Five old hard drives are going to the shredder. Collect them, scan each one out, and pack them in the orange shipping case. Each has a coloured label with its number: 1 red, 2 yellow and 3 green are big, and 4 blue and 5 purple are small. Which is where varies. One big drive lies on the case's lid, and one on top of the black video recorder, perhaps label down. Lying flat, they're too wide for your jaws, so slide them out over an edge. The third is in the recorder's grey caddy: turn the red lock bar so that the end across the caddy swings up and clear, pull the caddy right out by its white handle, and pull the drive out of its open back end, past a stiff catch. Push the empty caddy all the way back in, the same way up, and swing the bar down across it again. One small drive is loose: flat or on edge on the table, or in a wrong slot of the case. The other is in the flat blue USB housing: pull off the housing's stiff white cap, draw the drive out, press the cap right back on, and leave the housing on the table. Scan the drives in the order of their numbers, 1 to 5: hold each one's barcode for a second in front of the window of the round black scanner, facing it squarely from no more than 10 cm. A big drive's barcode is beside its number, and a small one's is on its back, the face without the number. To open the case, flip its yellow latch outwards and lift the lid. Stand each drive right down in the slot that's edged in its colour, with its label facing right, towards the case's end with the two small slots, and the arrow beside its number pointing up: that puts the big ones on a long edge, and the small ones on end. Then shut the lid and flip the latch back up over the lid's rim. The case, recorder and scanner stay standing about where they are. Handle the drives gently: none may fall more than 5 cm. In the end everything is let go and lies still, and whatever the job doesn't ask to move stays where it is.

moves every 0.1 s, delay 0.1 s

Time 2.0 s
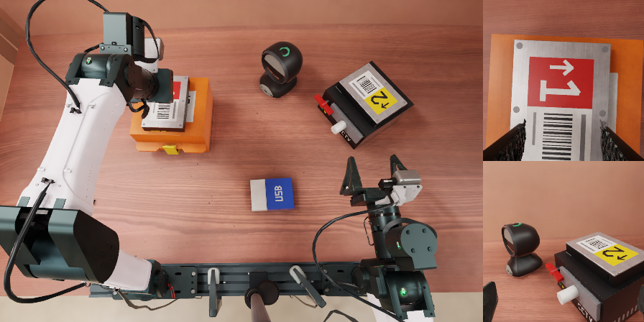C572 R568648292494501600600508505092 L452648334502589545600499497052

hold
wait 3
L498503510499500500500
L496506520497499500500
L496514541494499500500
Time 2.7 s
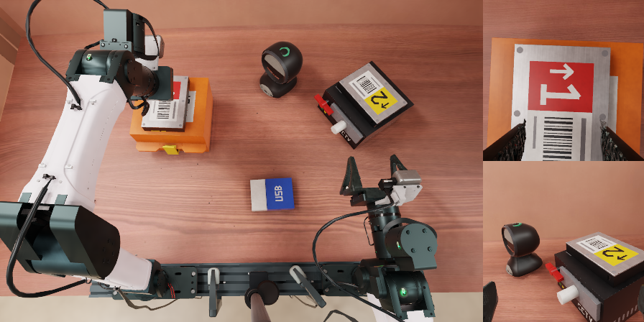C572 R568648292494501600600508505092 L452649337502590544600500497052

L496520556492499500500
L496523561492500500500
L495525557493500500500
L494528536496499500500
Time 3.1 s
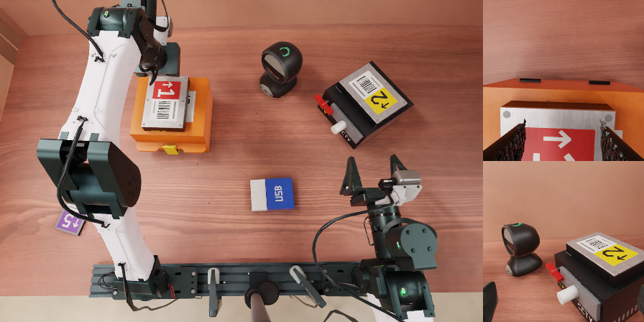C572 R568648292494501600600508505092 L453657356501595532600500496052

L493533519498499499500
L492522501499499499500
L491515492500499499500
L492509480
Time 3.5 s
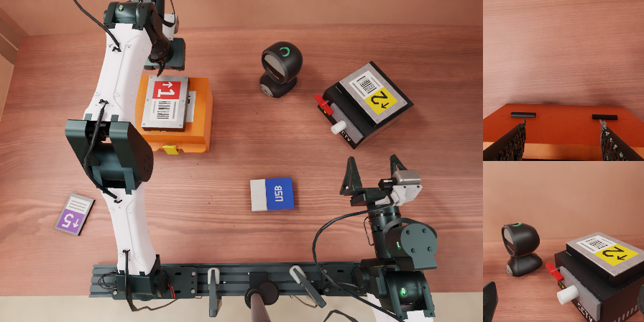C572 R568648292494501600600508505092 L453668361501595530600500495052

L492492475
L492485469
L492489469
L493494469
